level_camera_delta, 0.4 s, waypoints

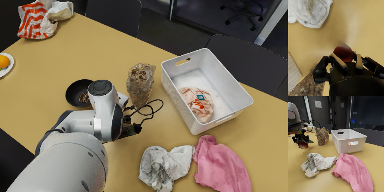R -124 766 292, 0 100 0, -97 0 -26, 70. Camera 849, 0 85 53, 100 0 0

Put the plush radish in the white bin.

R593396470494539503460
